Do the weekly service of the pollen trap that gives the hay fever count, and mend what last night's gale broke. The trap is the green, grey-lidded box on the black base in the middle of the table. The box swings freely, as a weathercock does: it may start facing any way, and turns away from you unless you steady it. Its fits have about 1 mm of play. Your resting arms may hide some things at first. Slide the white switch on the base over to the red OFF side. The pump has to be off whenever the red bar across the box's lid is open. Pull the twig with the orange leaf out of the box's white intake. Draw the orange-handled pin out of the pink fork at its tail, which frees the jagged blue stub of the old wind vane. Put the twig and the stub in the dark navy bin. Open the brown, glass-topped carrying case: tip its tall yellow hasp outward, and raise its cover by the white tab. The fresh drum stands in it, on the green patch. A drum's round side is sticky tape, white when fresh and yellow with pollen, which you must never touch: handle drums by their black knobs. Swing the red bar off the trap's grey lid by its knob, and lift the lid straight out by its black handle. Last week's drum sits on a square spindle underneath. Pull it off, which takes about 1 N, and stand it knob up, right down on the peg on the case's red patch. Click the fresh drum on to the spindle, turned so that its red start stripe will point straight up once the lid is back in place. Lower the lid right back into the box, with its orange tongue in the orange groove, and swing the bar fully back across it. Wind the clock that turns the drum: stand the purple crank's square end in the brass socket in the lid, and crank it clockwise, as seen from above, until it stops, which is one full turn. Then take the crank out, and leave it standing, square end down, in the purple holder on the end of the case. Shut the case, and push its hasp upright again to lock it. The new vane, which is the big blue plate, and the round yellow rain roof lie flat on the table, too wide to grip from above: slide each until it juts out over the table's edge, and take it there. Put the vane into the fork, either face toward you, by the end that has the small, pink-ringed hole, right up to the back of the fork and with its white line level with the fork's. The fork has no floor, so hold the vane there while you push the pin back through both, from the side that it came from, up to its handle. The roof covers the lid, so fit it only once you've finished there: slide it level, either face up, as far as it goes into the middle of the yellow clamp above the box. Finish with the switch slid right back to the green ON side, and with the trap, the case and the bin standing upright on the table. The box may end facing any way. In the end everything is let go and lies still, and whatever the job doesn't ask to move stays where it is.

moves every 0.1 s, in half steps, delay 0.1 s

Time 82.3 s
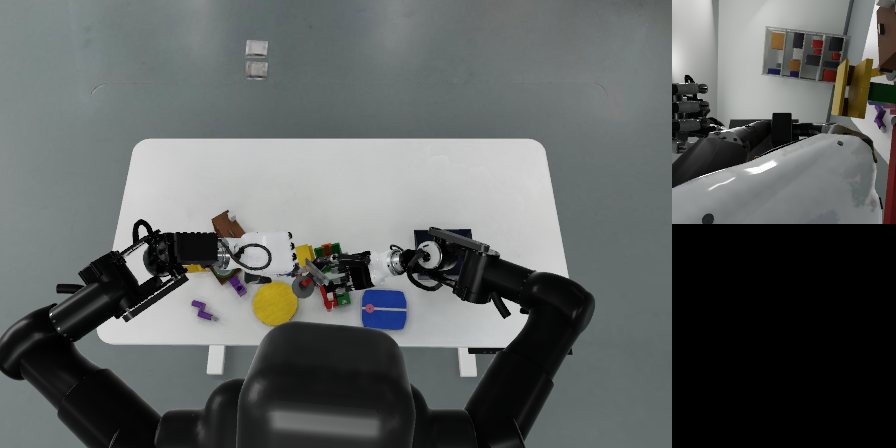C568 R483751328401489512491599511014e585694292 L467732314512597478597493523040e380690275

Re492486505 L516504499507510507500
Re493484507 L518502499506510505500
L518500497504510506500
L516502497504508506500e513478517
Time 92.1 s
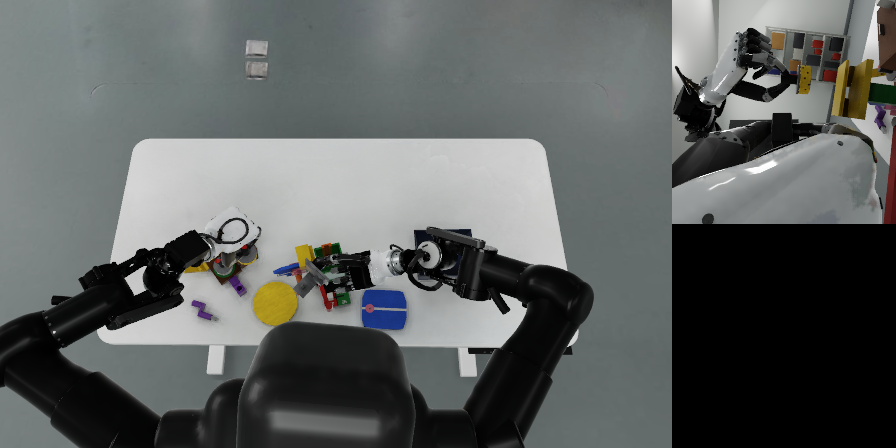C568 R483751328401489512491599511014e582689294 L446748334514598489562500579014e377685271

L481524510498486498491
L483524507500486498491
L482522505500488500491
L484524505498488500491
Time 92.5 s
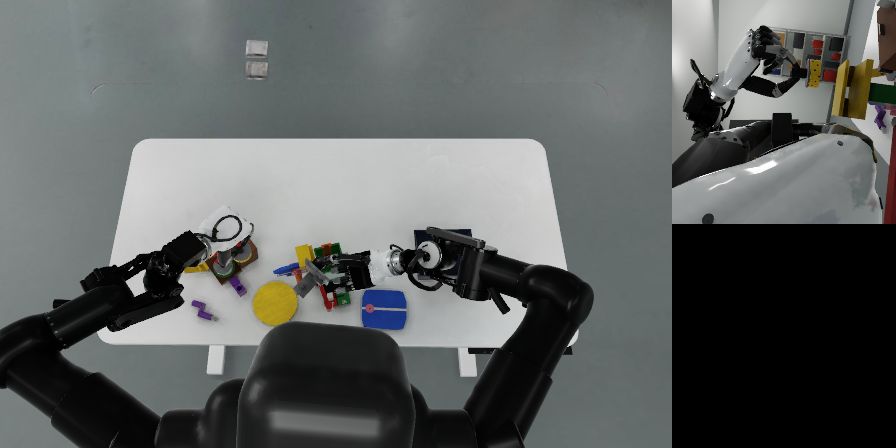C568 R483751328401489512491599511014e582689294 L442752337516598491553499585014e377687271

L483524509498486498491
L483524507498486498491
L481524508498486498491
L483524507498488498491
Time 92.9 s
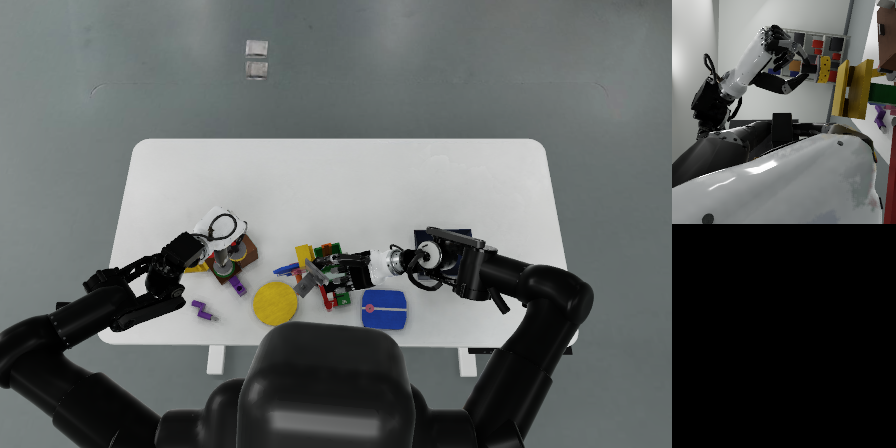C568 R483751328401489512491599511014e582689294 L438756339517598492545499589014e377689271

L483524507498488498491e502502504
L485522507498486498491
L485514513500486500491
L485518511500488500491
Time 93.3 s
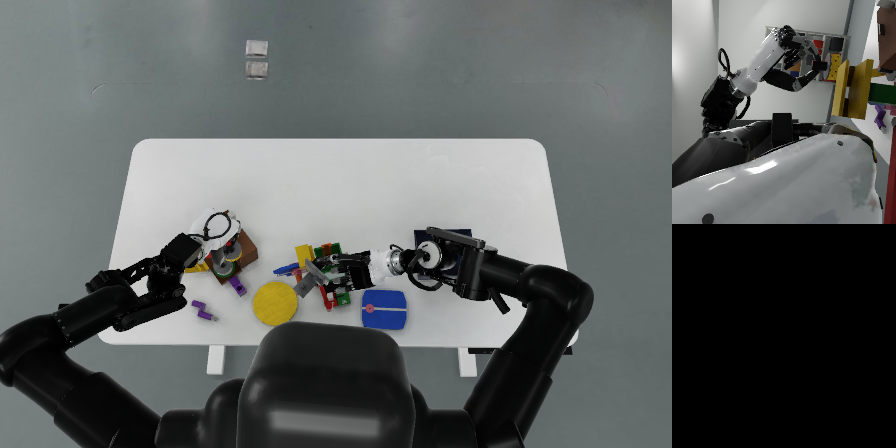C568 R483751328401489512491599511015e582689294 L435760341519598493536500593014e377690272

L483522509500488498491
L481524508498486498491
L483524507498486498491
L485522507498488498491
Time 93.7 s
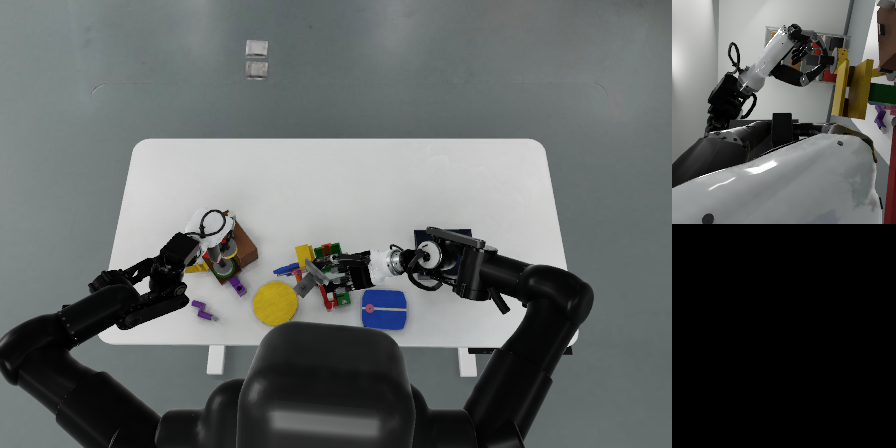C568 R483751328401489512491599511015e582689294 L431764344520598495527500596014e378692272

L483522507498488498491
L483522509500486500491
L483522509500486500491
L485524507498486498491
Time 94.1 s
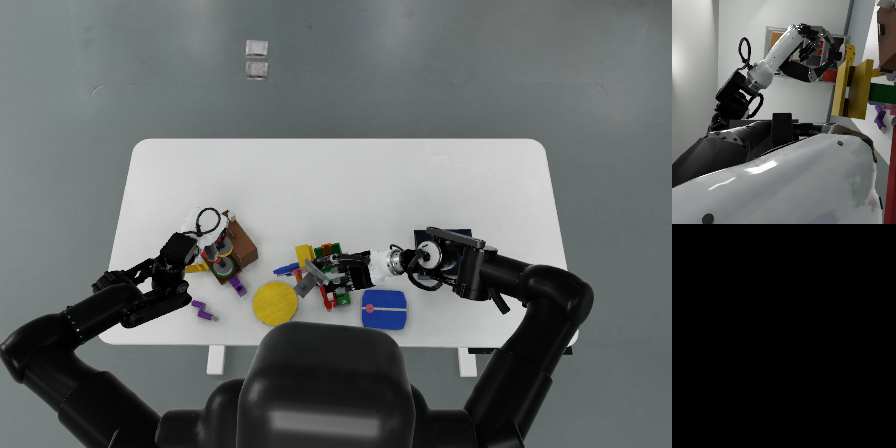C568 R483751328401489512491599511015e582689294 L427767346521598497518499598014e379694273

L485520507498488498491
L485518507498488498491
L483518509500486498491
L483520511500486498491
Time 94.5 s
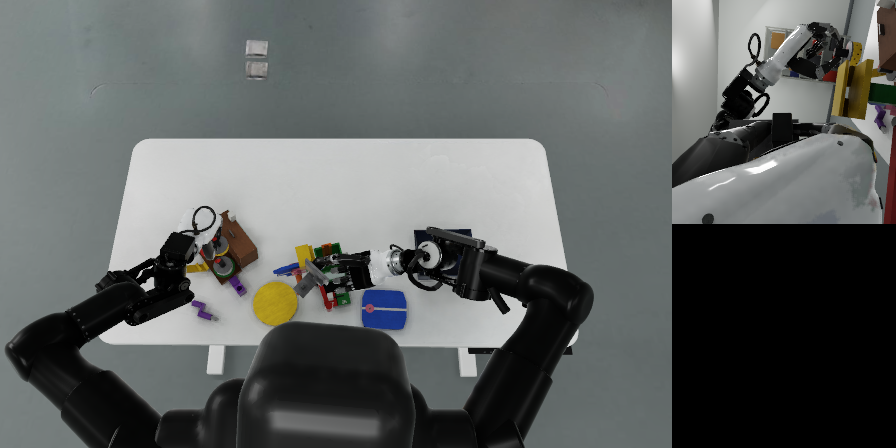C568 R483751328401489512491599511015e582689294 L424771348522598498509500600014e380697274

L483522509498486498491
L481522510498486498491
L487516507500488498491
L487516507500488498491
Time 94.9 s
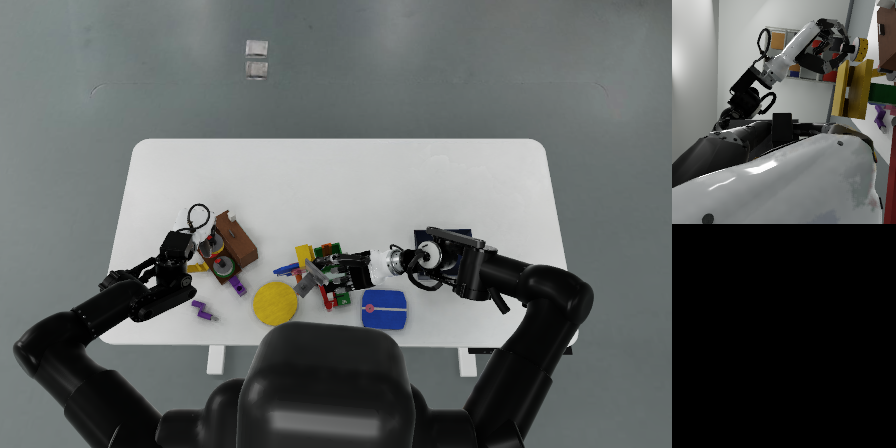C568 R483751328401489512491599511015e582689294 L420774351523597500499500600014e381699275

L485518509500486498491
L481520512498484500491
L481520512498486498491
L483518509500486498491
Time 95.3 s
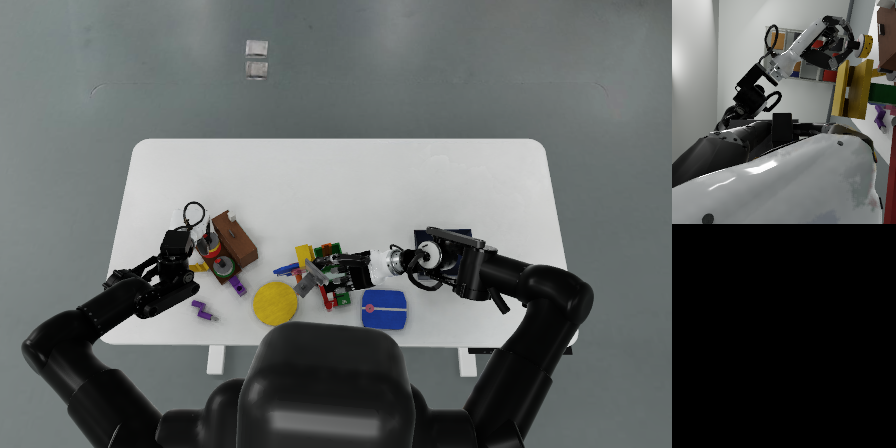C568 R483751328401489512491599511015e582689294 L416777353523597502489501599014e383702276

L488514505500490498491
L492516505498492498491
L490518505500492500491
L490518505500492500491
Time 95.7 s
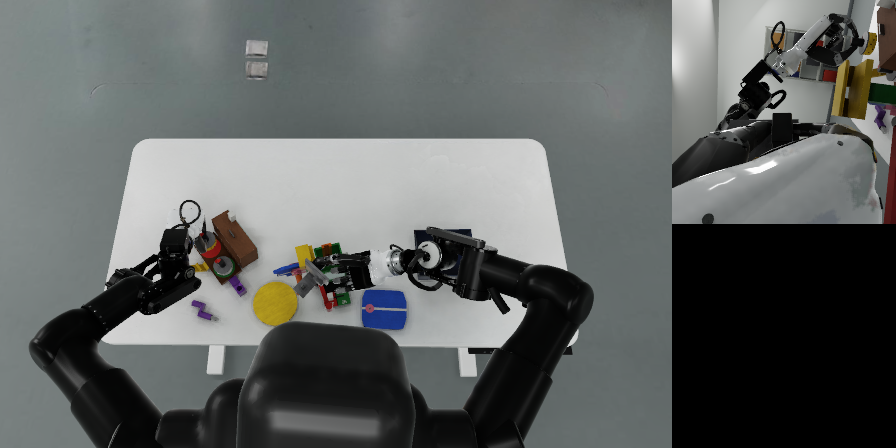C568 R483751328401489512491599511015e582689294 L413780355524597504481501598014e384703277

L490518503498492498491e509500511
L490516503500492498491e509498511
L497508508
L500512504
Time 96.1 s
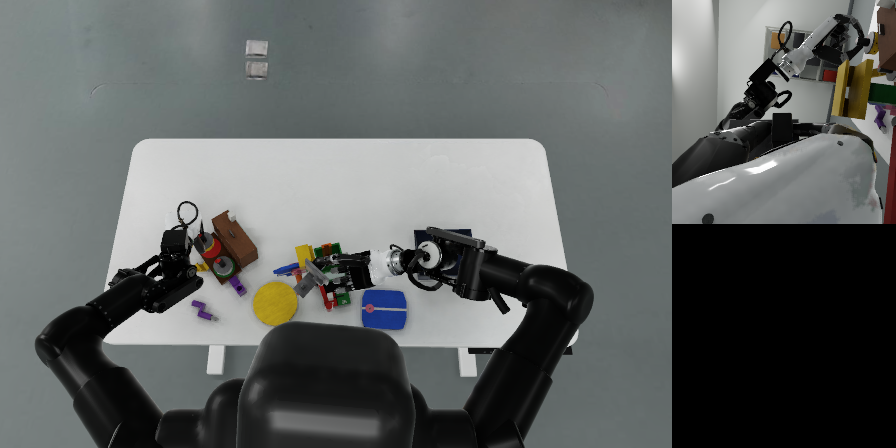C568 R483751328401489512491599511015e582689294 L411783356524597505476501597014e386704278

L502514500
L500514496
L500514496
L500514498
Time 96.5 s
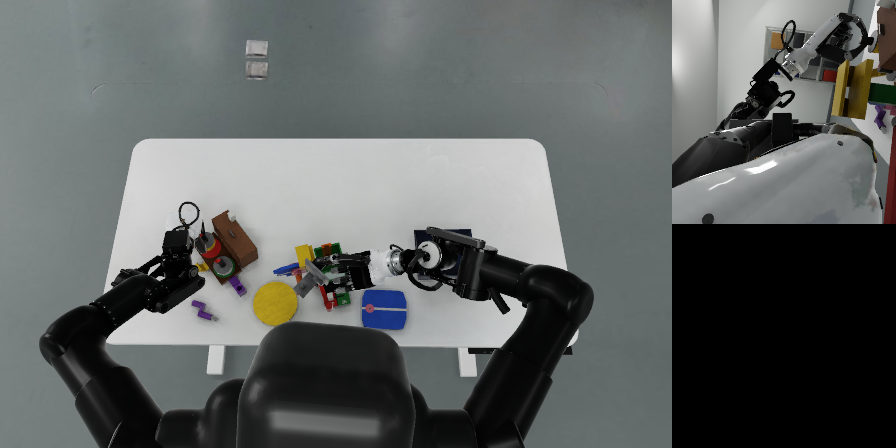C568 R483751328401489512491599511015e582689294 L411785357524597506476500597014e386705279

L500512498
L500510496
L500510496
L500510496e505494508
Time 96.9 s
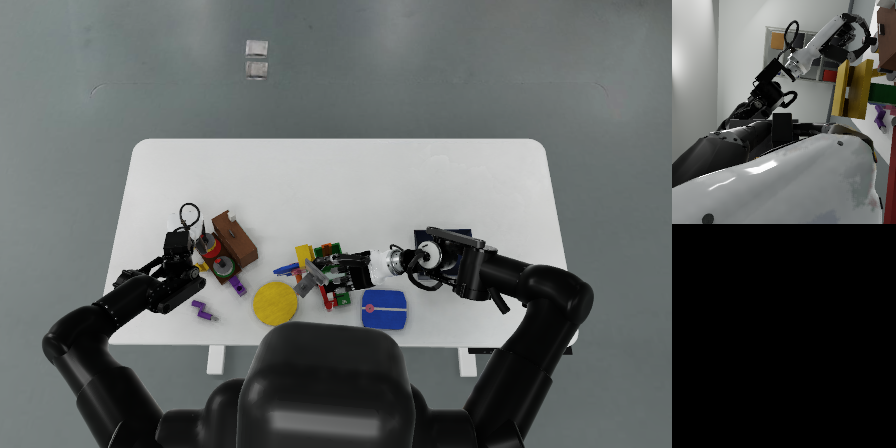C568 R483751328401489512491599511015e582689294 L411787357524597506476500597014e387706279

L500510498e505492510
L502500506
L502502502
L500506500
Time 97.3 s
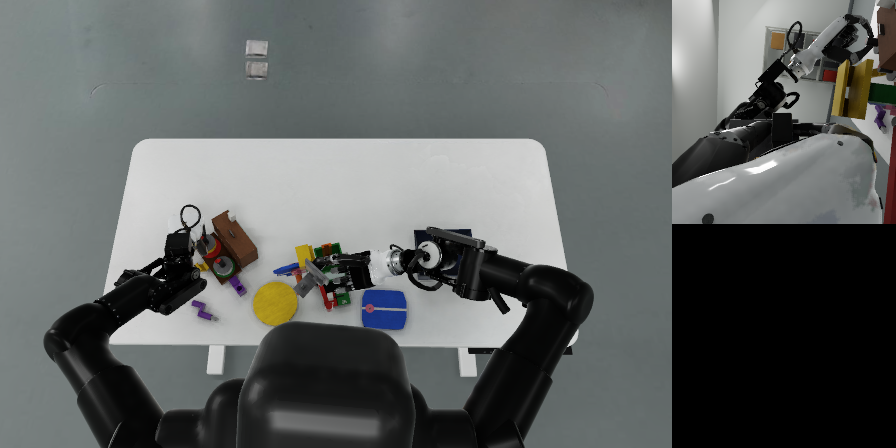C568 R483751328401489512491599511015e582689294 L411788357524597505476501597014e388705280

L500508500
L500510498
L500510496
L500510496
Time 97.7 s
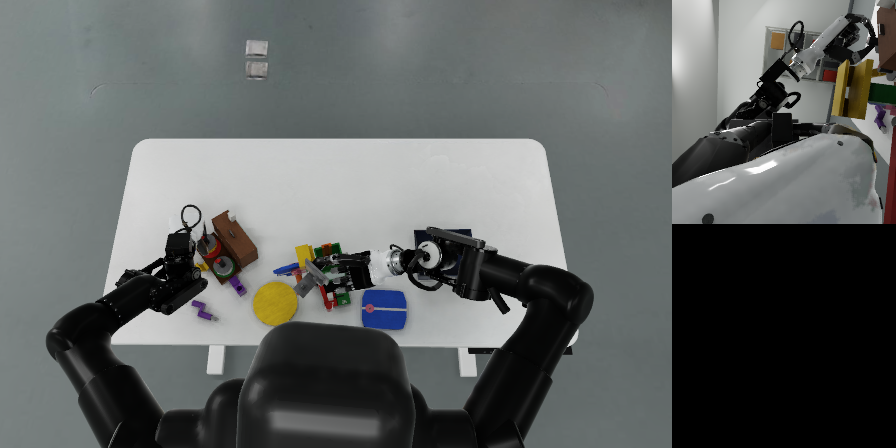C568 R483751328401489512491599511015e582689294 L411789357524597505476501597014e388706280

L500508496
L500506496
L500504498e502494506
L500504498e502494506
